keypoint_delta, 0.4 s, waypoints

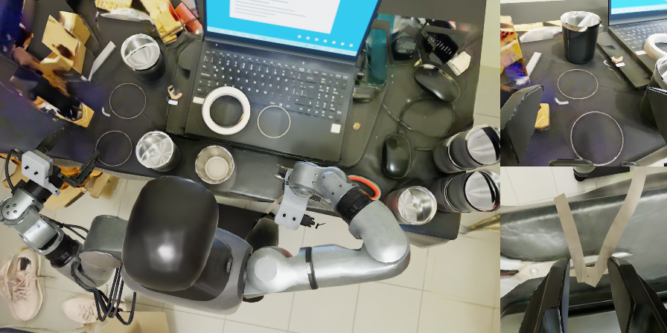R 101 943 57, -2 100 -6, -93 1 37, 26. L -343 872 142, 52 28 81, 85 -4 -53, 82. Camera 1007, 0 99 11, 100 0 0

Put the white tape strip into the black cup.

R376440537474501514527500505 L500500500504500498496500502
